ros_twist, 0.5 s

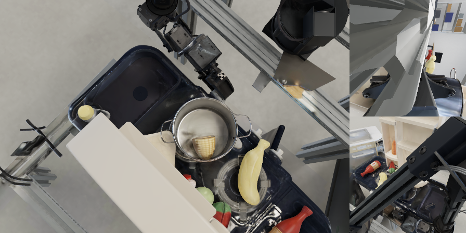R 150 -29 -19, 10 95 -29, 0 29 96, 11. Camera 321 13 751, -11 -10 -99, -66 75 0

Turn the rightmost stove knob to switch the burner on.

twist: {linear: {x: -0.014, y: 0.002, z: 0.002}, angular: {x: 0.01, y: 0.00, z: 0.10}}
gripper: {position: 0.026}
